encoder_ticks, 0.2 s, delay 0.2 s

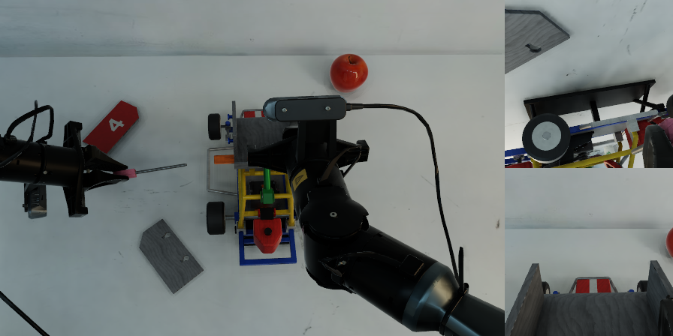R joints 45 102 -78 -77 40 92, 442 -43 243, 91 4 -40, 4 -100 0, 5. L joints 14 114 -83 -52 64 -60, 443 235 118, 29 -66 -69, 96 18 23, 11. Camera 97 23 684, 53 0 -85, -1 -100 0
2561,3204,1164,1168,2503,3097,5,2202,3342,1101,1455,2778,1369,11

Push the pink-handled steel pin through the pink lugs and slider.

2561,3204,1164,1168,2503,3097,0,2106,3287,1049,1418,2737,1424,0
